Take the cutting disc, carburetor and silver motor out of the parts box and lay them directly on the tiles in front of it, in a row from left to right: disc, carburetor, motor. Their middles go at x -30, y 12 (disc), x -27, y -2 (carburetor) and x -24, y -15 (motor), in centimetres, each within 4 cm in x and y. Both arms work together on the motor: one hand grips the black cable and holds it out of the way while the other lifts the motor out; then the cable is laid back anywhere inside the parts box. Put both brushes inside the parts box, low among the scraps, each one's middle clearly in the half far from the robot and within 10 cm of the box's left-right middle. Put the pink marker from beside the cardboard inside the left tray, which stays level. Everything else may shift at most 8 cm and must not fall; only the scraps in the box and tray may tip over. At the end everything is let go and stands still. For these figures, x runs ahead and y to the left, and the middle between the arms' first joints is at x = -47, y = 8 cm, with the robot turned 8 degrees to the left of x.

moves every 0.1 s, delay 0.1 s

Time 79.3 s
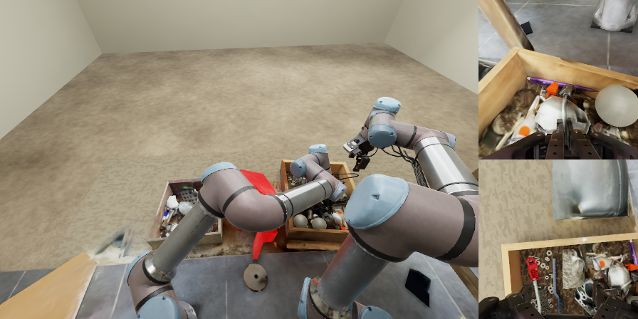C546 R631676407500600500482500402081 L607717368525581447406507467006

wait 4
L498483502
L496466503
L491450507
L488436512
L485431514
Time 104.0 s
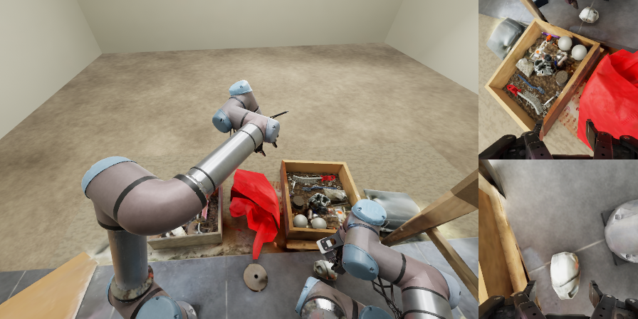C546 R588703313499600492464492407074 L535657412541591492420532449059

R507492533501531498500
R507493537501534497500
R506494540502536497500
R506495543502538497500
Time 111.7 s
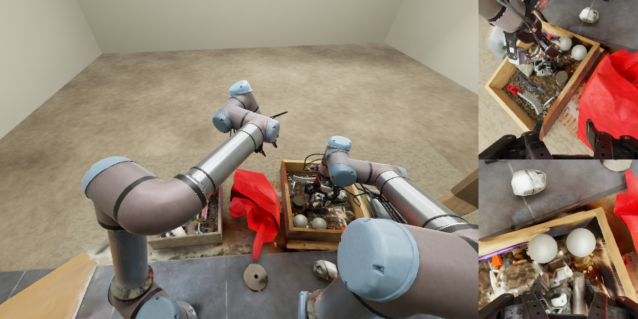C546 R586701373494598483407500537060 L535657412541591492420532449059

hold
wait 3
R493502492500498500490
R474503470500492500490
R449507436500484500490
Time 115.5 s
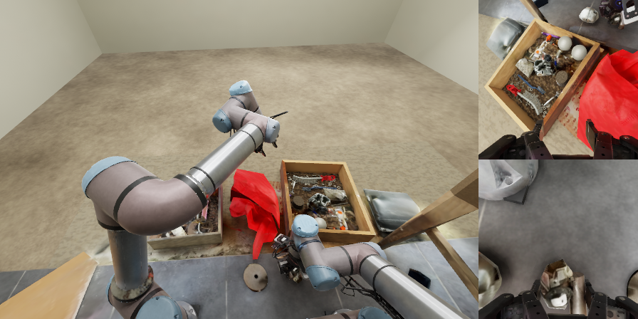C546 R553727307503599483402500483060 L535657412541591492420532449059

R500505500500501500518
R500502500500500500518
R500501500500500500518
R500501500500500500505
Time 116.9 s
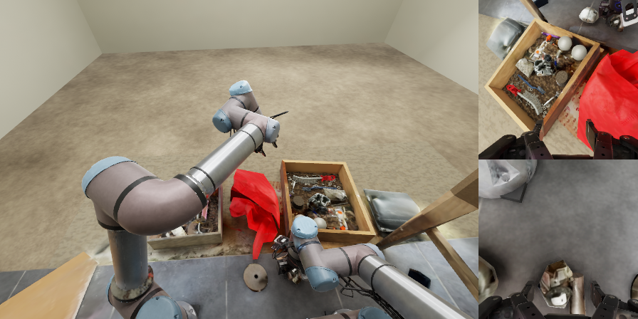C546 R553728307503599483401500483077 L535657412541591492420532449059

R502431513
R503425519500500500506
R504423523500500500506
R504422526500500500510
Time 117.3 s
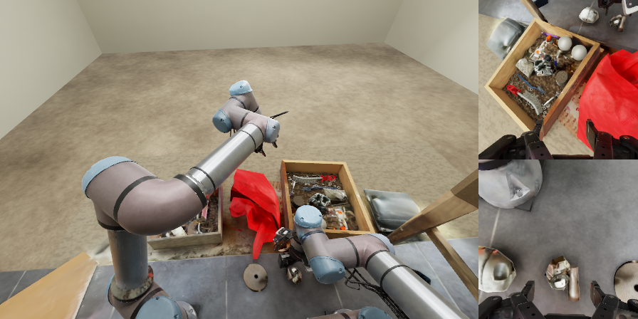C546 R553713310503598483401500483077 L535657412541591492420532449059

R504422527500500500510
R503440521500500500507
R503459514
R502476508
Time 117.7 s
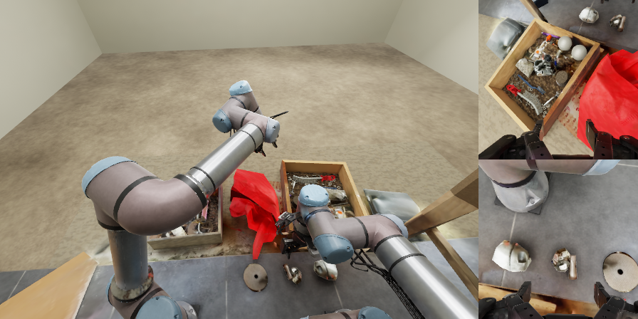C546 R554696316503598483401500483086 L535657412541591492420532449059

R501487504
R501493502
R500496501
R500498501
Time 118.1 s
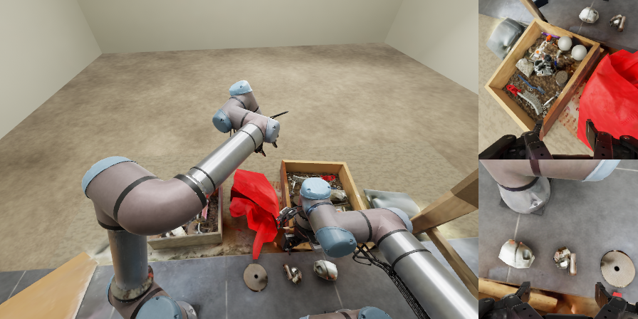C546 R555692317503598483401500483087 L535657412541591492420532449059

hold
hold
hold
hold
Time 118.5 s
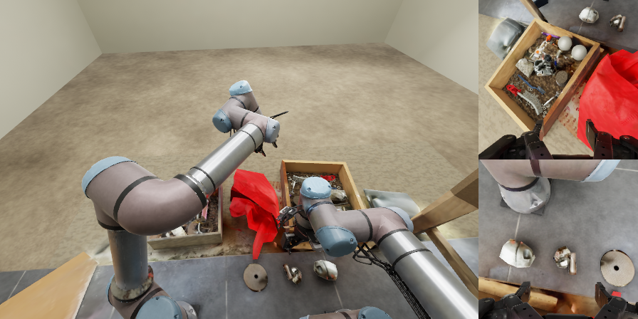C546 R555691317503598483401500483087 L535657412541591492420532449059

hold
hold
hold
hold
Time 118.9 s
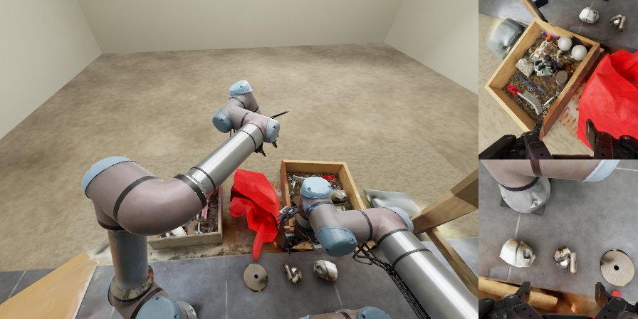C546 R555691317503599483401500483087 L535657412541591492420532449059

hold
hold
hold
hold
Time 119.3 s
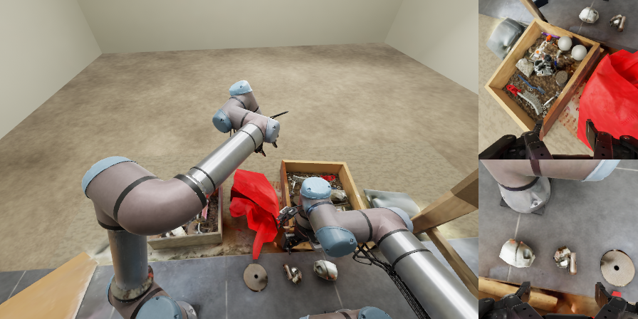C546 R555692317503598483401500483087 L535657412541591492420532449059

hold
hold
hold
hold
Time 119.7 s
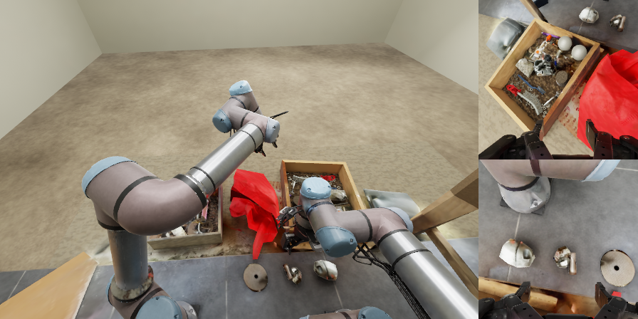C546 R555692317503598483401500483087 L535657412541591492420532449059

done
